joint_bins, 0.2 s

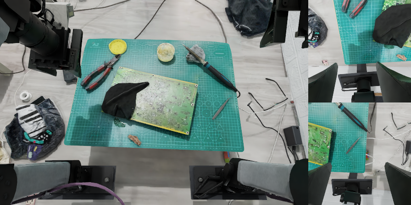R joints -11 85 111 -87 -6 -9, 274 -274 314, 51 0 -86, -1 -100 -1, 87. L joints 0 85 86 -76 1 5, 270 230 199, 27 -2 -96, -8 -100 0, 64. Camera 15 -1 622, 37 0 -93, 0 -100 0

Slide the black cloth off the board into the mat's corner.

128 128 128 128 128 128 255 120 135 112 140 127 125 163
